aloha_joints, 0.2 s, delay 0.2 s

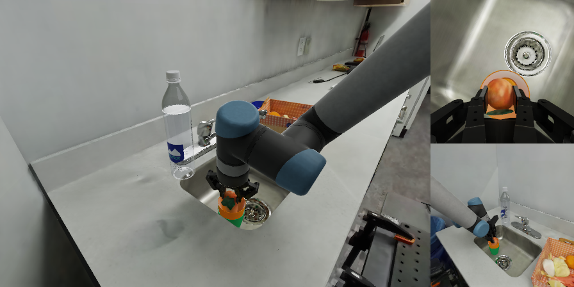R joints -176 -68 124 -158 -105 68, 518 103 131, 21 -24 -95, -90 -42 -9, 32. Camera 250 449 552, 59 -63 -50, -73 -68 -1
[-3.080, -1.189, 2.169, -2.755, -1.829, 1.182, 0.37]

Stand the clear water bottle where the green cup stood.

[-3.051, -1.311, 2.172, -2.751, -1.874, 1.034, 0.71]
